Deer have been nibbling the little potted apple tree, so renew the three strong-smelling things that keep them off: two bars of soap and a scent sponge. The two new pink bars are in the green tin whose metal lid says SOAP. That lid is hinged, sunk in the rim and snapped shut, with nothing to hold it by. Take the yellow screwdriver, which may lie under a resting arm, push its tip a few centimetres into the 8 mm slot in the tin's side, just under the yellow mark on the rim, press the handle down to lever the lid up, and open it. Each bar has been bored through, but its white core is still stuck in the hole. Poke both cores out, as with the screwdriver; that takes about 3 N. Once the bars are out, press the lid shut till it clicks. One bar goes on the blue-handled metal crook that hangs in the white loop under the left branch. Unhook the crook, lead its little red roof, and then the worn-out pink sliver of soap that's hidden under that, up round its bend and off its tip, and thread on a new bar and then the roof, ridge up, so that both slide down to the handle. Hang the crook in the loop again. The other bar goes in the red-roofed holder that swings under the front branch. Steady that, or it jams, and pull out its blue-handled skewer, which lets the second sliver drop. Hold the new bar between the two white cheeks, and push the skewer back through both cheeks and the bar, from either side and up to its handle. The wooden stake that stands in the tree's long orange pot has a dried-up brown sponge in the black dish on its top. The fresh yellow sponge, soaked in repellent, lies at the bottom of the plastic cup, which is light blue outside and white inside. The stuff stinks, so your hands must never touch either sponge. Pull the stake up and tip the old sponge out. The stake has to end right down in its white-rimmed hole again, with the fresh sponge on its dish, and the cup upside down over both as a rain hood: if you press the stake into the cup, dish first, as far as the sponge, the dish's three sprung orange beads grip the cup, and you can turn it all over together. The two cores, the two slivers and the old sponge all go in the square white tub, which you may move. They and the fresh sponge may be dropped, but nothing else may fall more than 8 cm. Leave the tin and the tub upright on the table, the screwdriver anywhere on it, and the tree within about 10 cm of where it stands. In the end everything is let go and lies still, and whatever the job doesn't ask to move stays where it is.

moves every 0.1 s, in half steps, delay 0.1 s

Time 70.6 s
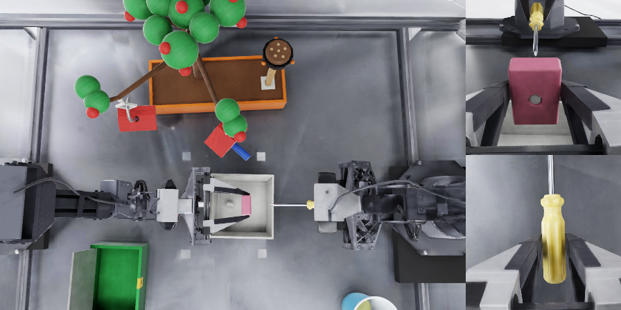C581 R548689254464593500501500600018 L512692254600501502503496400038

R496496500 L508488500502500494490
R496496500 L508490498502500494490
R496496500 L508488498502500494490
R496494500 L508490498
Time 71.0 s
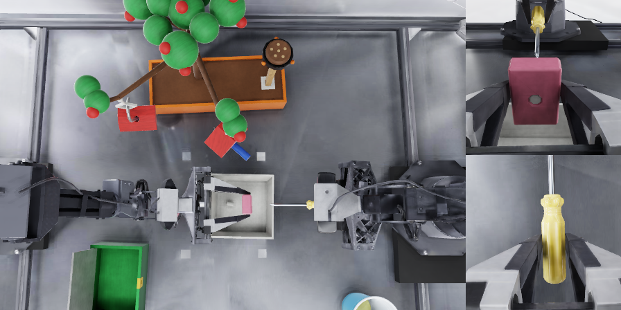C581 R548689254464593500501500600018 L512692254600498503503497400038

R496494500 L508490498
R496494500 L508490498
R496494500 L508490498
R496494500 L506492498
R496494500 L506494498
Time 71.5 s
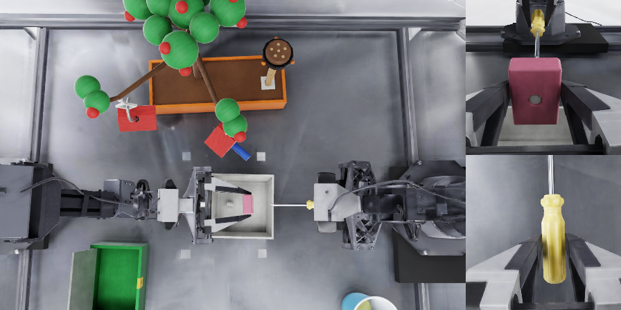C581 R548689254464593500501500600018 L513691254600497503503497400038

R498496500 L504496498
R498496498 L502498498
R498496500
R498496500
R498496500
R498496500
R498496500 L502496498
R498496500 L502496498
R498496500
R498496500
R498496500
hold
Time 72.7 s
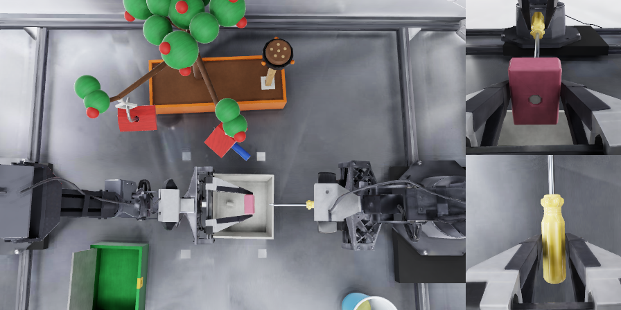C581 R547689254463593500501500600018 L513691254600496503503498400038

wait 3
R488502503
R482506503500498498490
R480510505500496496490
R484510507
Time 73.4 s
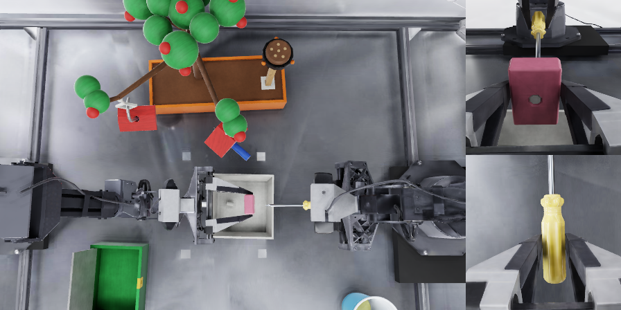C581 R545689254463593500500500600018 L513691254600496503503498400038

R484510509
R484508507
R484506505
R484506505
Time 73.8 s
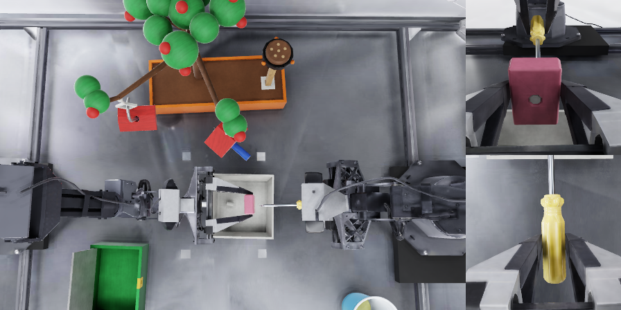C581 R543690255464593499499501600018 L513691254600496503503498400038

R492506504
R496504504
R498504504
R500504504
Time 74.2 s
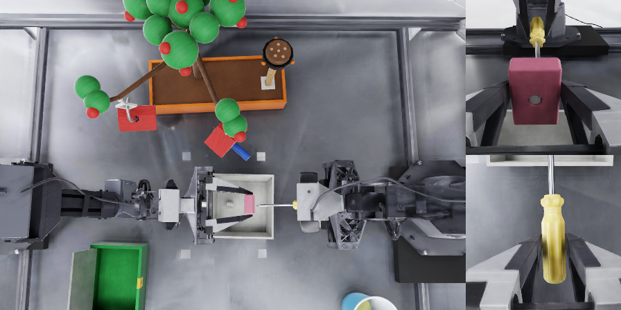C581 R541690255464593499499501600018 L513691254600496503503498400038

R500504504
R500504504
R500504504
R500504504
R500504504
R500504504
R500504504
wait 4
L500498496
L500494498500500498490
L500494498
L500494498
L500496498
L500496498
L500496498
L500496498
L500496498
L500496498
L500496498
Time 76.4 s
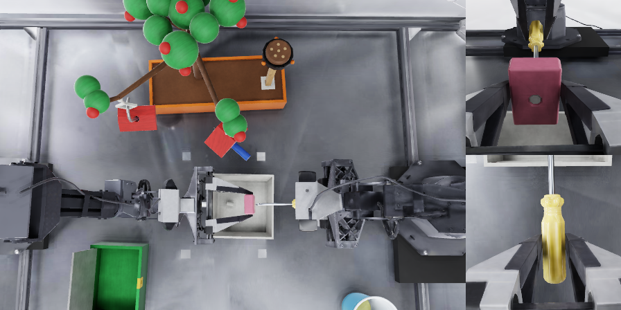C581 R541690255464593499499500600018 L513691254600496503503498400038

hold
hold
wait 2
R494500500
R488502501
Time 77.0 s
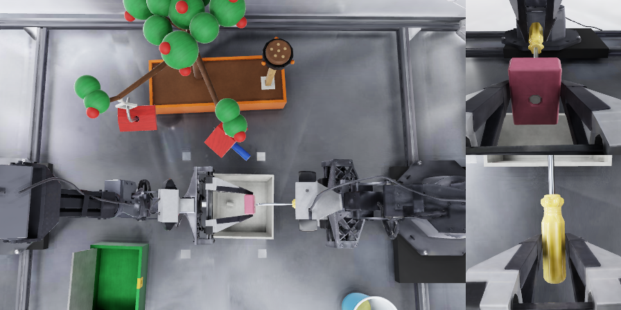C581 R541690255464593499499500600018 L513690254600495503503498400038

R480502499
R476500499
R476498499
R478500499
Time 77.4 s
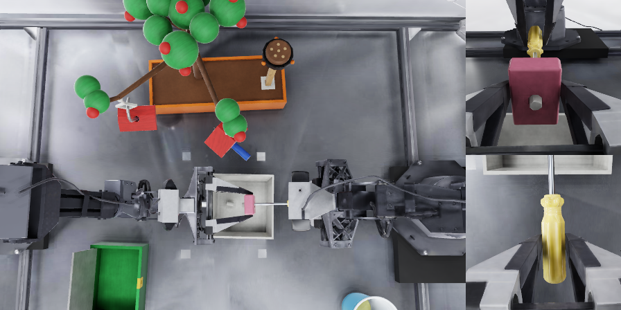C581 R538691255465593499499500600018 L513690254600495503503498400038

R480500497
R482500497
R484500497
R490498499
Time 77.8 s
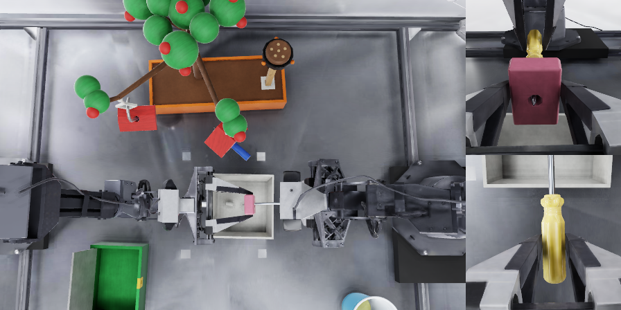C581 R535691255464593500499500600018 L513690254600495503503498400038

R496498498
hold
R498498496
R498498496
hold
R498498498
hold
R498498498
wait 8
R524494499500498498490
R548490500500498496490
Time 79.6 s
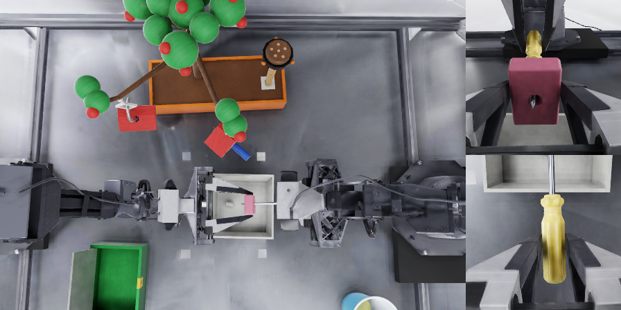C581 R534691255464593500499500600018 L513690254600495503503498400038

R570494500
R580502502
R586538508500504506490 L503502486500502502490
R591572513501508512490 L509500472498506504490
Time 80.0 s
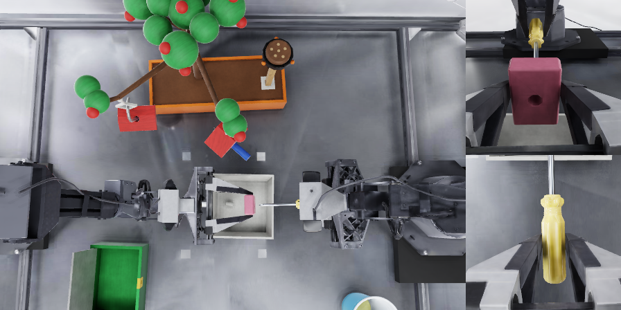C581 R544690255464593499499501600018 L513690254600495503503498400038

R587592518501512516490 L517500441497512510490
R587598518501514516490 L524494421497516512490
R563592513500510508490 L531492394495522520490
R538586508 L534494378493524526490
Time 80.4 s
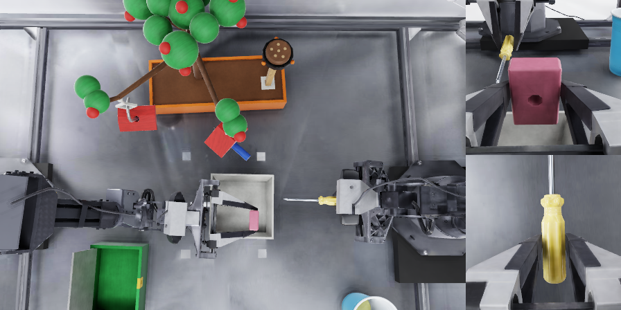C581 R556702257455589501504501600018 L515691246600501497497497400038

R524566507 L532498380494524536490
R522552505 L526500385494520544490
R518532503 L516504415497514550490
R518522503 L507506438497508554490
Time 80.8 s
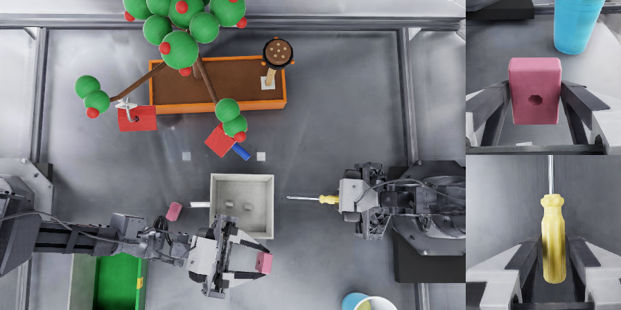C581 R559712257453588502506501600018 L521693224595527482484489402038

R518516503 L498508464499502556490
R518514503 L493506476501500558490
R518514503 L489508481503498558490
R520514503 L489506483507498558490
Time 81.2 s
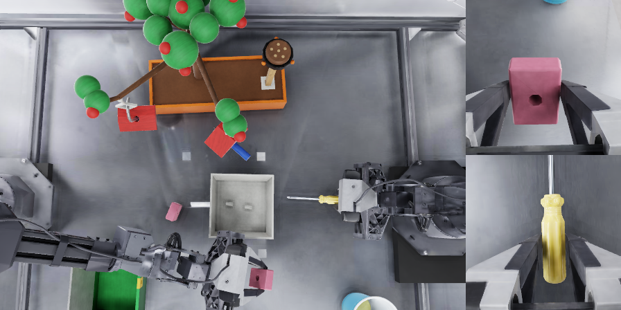C581 R559713257452588502506501600018 L520697218581555480488482402038

R518514503 L487504479505498558490
R518514503 L487508479505496558490
R518514503 L487520481507494562490
R518514503 L485524481509494562490
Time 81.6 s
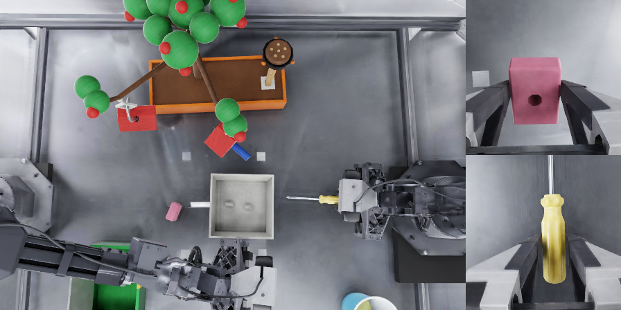C581 R559713257452588502506501600018 L517699215556581483496482402038

R518514503 L483522483511496562490
R514510503 L483522483513494561490
R508506502 L485520481515494559490
R504502500 L483520481515494559490
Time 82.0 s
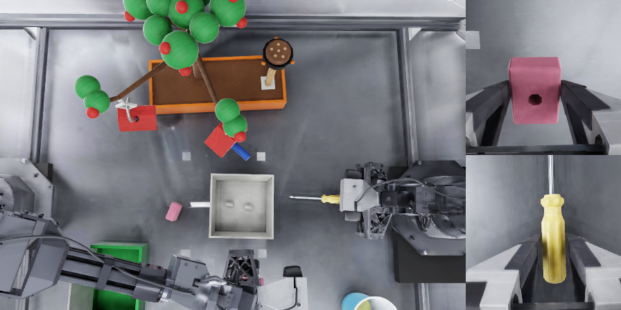C581 R561714258454589503506500600018 L514704212517598491507489401038

L487534485512496541490
R504502500 L492552490507498526490
L498548494503498512490
R504502500 L500536496502498508490
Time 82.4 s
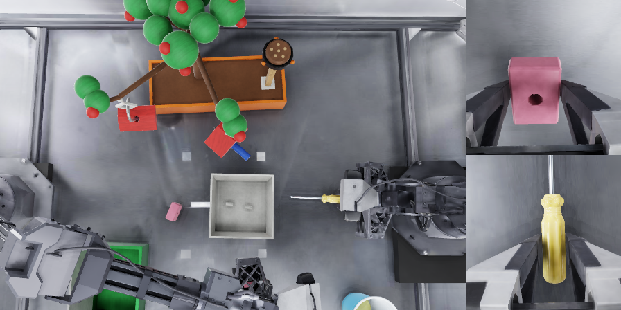C581 R561714258454589503506500600018 L511712210493600497511498401038

R504502500 L504516496
L504504498
L502498496
L502496496
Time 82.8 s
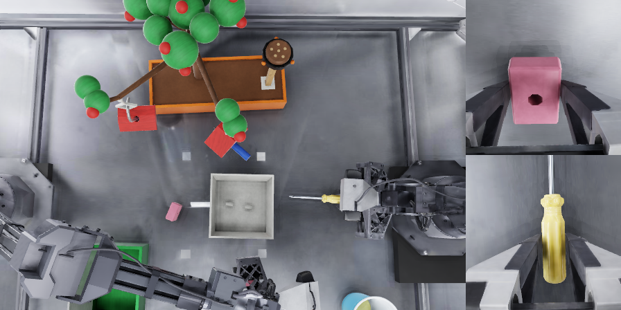C581 R561714258454589503507500600018 L511716210491600498512499401038

L502496496
L502496500
L502496498
L502496496
L502496500
L502496498
L502496496
L502496496
L502496498
R500506500 L502502496
R500514500 L502508496
R500516500 L502510498
R500516500 L502512496
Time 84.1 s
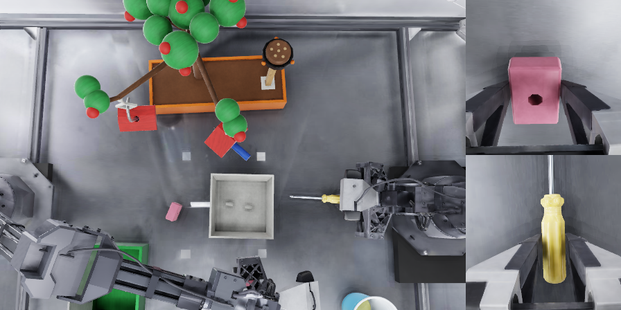C581 R561716258455589503507500600018 L512717210491600498512499401038

R500516500 L500514498
R500516500 L500514498500502500490
R500512500 L498510498
R502506500 L494510498
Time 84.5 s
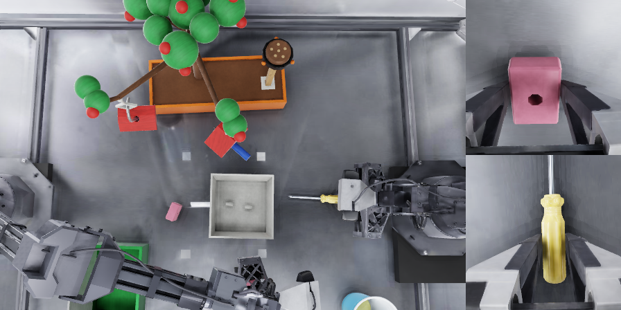C581 R561718258454589503507500600018 L512718209492600497512498401038

L494506498
R502502500 L494504498
R504504500 L494504500
R504504500 L494504498
L494504500
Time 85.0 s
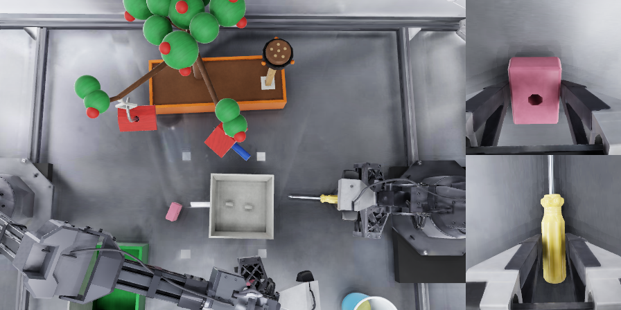C581 R561719258455589503507500600018 L512719209492600497512498401038

L494504500
L496504498
L496504500
hold
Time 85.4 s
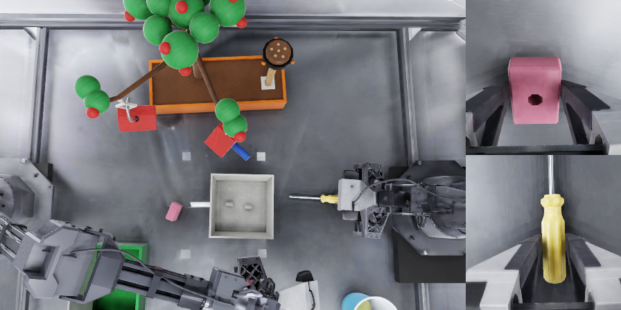C581 R561719258455589503507500600018 L512719209492600497512498401038

hold
hold
hold
R500500500500500500523 L500500500500500500514
R498500500500500500523 L500500500500500500514
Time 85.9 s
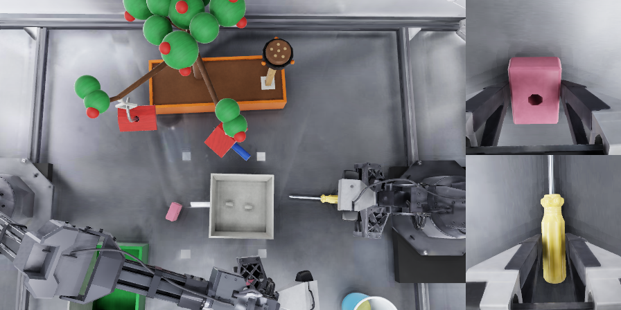C581 R562719258455589503507500600021 L512719209491600498511499401039

R498500500500500500517 L500500500500500500511
hold
hold
hold
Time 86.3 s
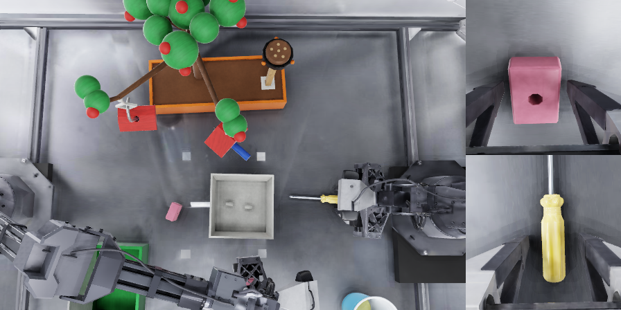C581 R562719258455589503507500600040 L512719209491600498511499401051

hold
R500490500 L498490500
R500480500 L498478500
R498462500 L498450500
R494446500 L500422498
R490436501 L476400505502498498500
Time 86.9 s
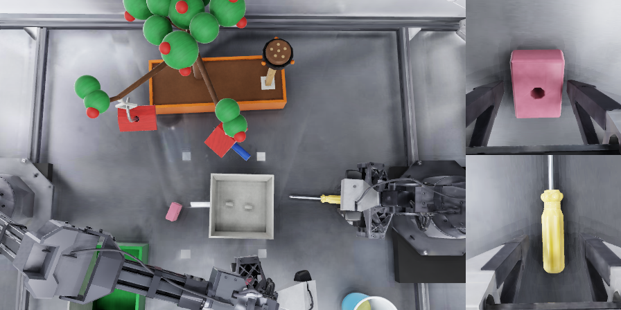C581 R563716258456590503506500600040 L510718210488599498511500401051

R490432501 L452386510504498498500
R492446500 L421398518506496502500
R492458498 L403412523508496504500
R490474499 L395422527508496502500
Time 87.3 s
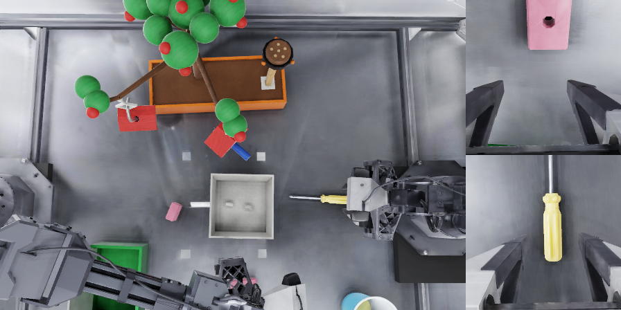C581 R563707258456590503506500600040 L502705211486599501511502401051

R490484501 L391426530506496500500
R490488501 L391430530506496498500
R490488501 L393434529506496496500
R490488501 L391436530504498492500
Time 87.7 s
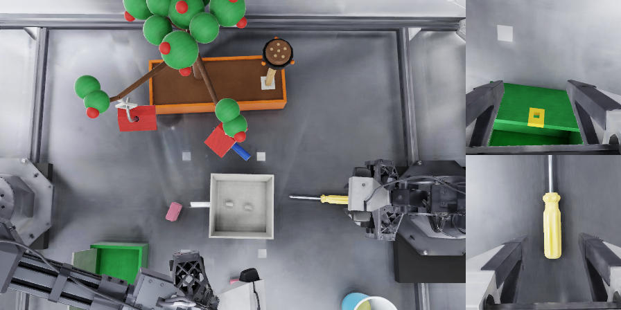C581 R563705258456590503506500600040 L480692216484599505513507401051

R488488499 L391438530503500490500
R490490501 L393440529501500486500
R488488501 L391444530501500484500
R490490499 L391448528497502478500
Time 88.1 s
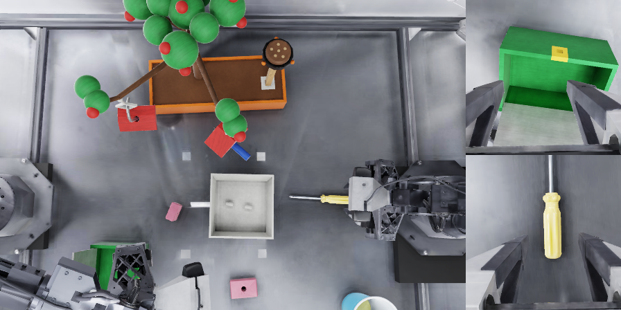C581 R563705258456590503506500600040 L460680221490599506513507401051

R490490501 L391450528495502474500
R490490501 L391464522494506468500
R490490501 L387478516494508462500
R490490499 L396516497492514460500
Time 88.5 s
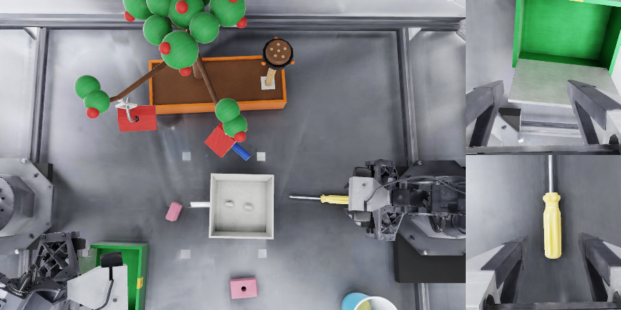C581 R563705258456590503506500600040 L440670225509600502511501401051

R490490499 L405550481494518460500
R490490501 L436576471501518472500
R490490501 L462584466507516482500
R490490499 L485570475510510492500
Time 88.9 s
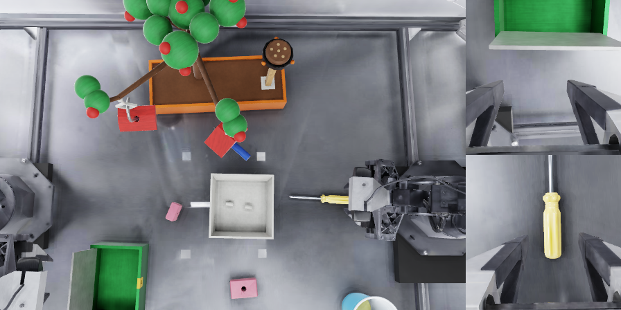C581 R563705258456590503506500600040 L424677221530595495502494400051

R490490501 L491554482512508495500
R490490501 L500534494510502497500
R490490499 L502520498508500500500
R490490499 L504512502506500502500
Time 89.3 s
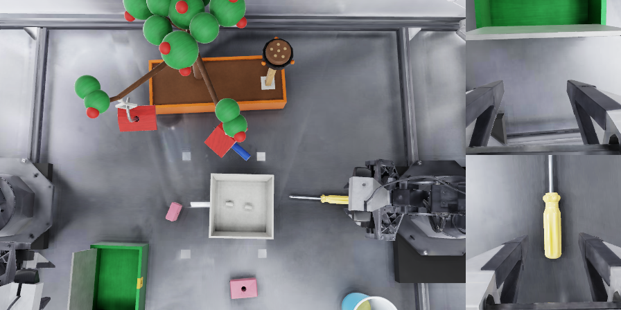C581 R563705258456590503506500600040 L421684217534594496497496400051

R490490501 L504512502506498502500
R490490501 L504512502506498502500
R490490501 L504512502506498502500
R490490499 L504510504506498502500
R490490501 L504512504506500502500
R490490501 L504512504506500502500
R490490499 L504510502506498502500
R490490501 L504510504508498502500
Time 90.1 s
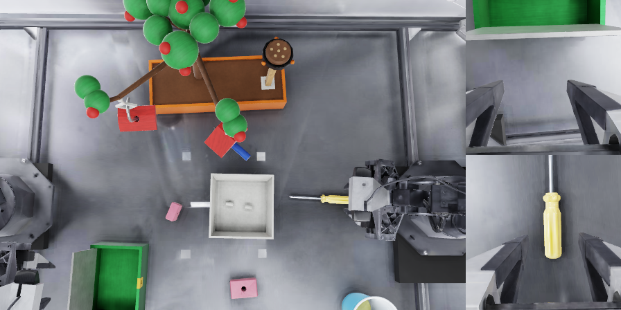C581 R563705258456590503506500600040 L422684217534594495497496400051

R490490501 L504510504508498502500
R490490499 L504510502506498502500
R490490501 L504510502506498502500
R490490501 L504510502506498502500
R490490499 L504510502506498502500
R490490501 L534514500508498498500
R490490501 L564518497508496494500
R490490499 L584514500508494502500
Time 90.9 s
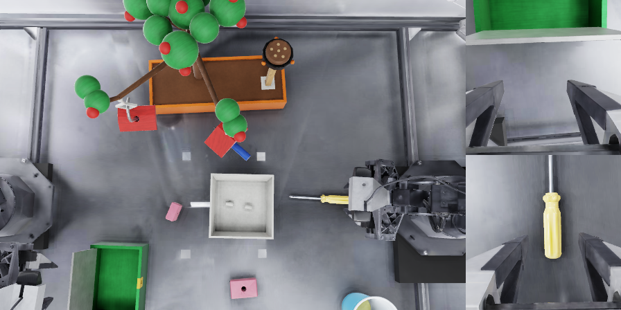C581 R563705258456590503506500600040 L424685217535594497497498400051

R490490501 L592504495506496508500
R490490501 L580502496503494510500
R490490501 L578514494501494514500
R490490499 L580528494501496516500
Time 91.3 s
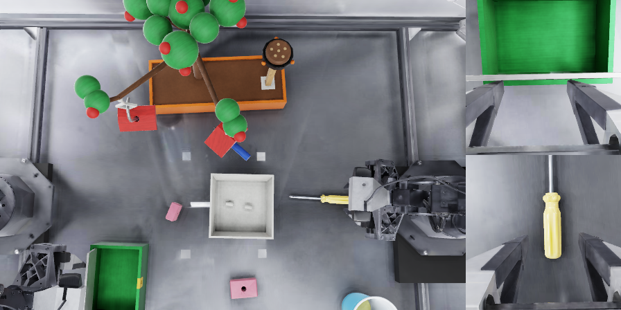C581 R563705258456590503506500600040 L437687217531595500498500400051

R490490499 L574530496501496516500
R490490501 L564542497501496516500
R490490501 L552552497501496516500
R490490499 L546554498501496514500
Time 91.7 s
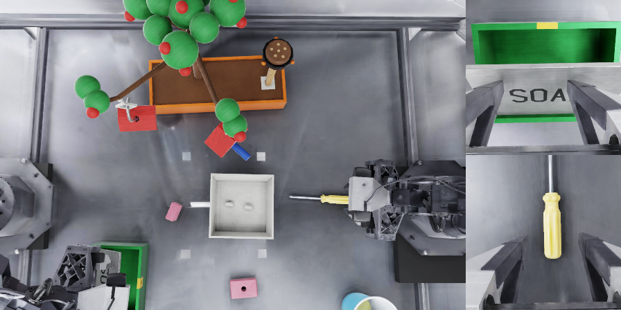C581 R563705258456590503506500600040 L447692217522598500499501400051

R490490501 L532536500500496508500
R490490501 L526532501500498506500
R490490499 L520532499
R490490501 L522534501500498504500
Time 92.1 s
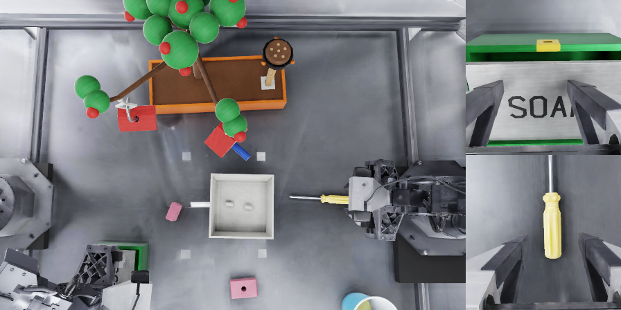C581 R563705258456590503506500600040 L451698217517598501499501400051

R490490501 L520528499
R490490499 L514524501
R490490499 L512522501
R490490501 L510520501
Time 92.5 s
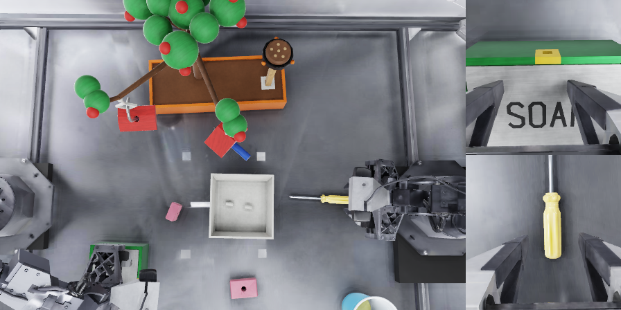C581 R563705258456590503506500600040 L452703217516599500499500400051

R490490501 L508522504502498504500
R490490499 L506526506
R490490499 L504526506
R490490501 L504524506
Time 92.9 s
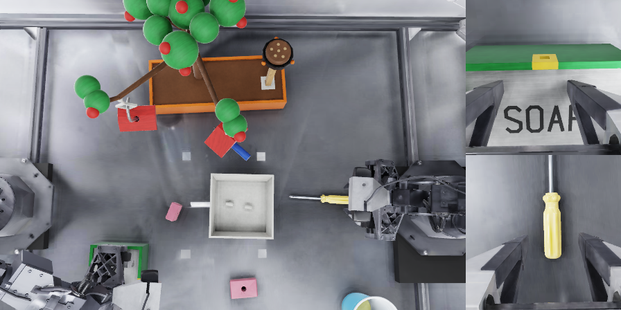C581 R563705258456590503506500600040 L453703216517599500499500400051

R490490501 L504524508
R490490499 L504524508
R490490499 L502524508502496504500
R490490501 L502524508502496504500
R490490501 L502524508502496504500
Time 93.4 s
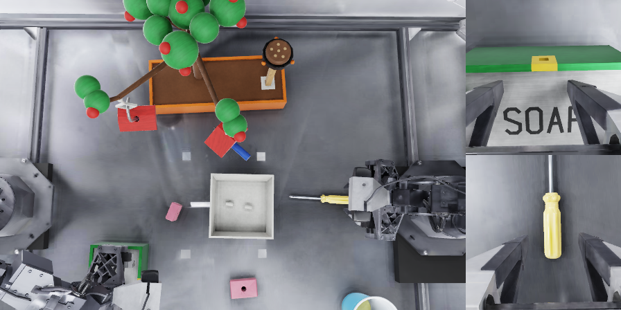C581 R563705258456590503506500600040 L454703216517599499499500400051

R490490501 L500524508502496506500
R490490499 L500524508504496506500
R490490501 L501524510504496506500
R490490501 L500524508504496506500
R490490499 L500524508504496506500
R490490501 L498524508504498506500
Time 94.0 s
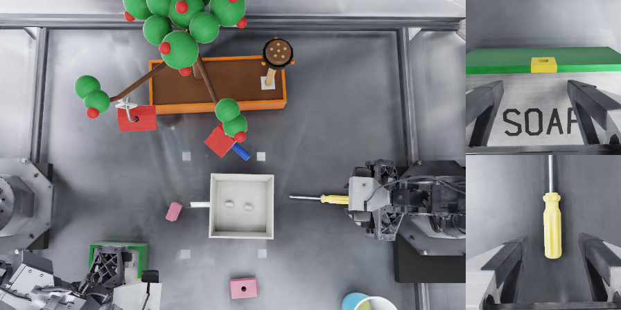C581 R563705258456590502506500600040 L454703216518598499499500400051

R490490501 L498524508504498506500
R490490499 L499514510504498504488
R490490501 L501502510504500502488
R490490501 L501476510502502500493
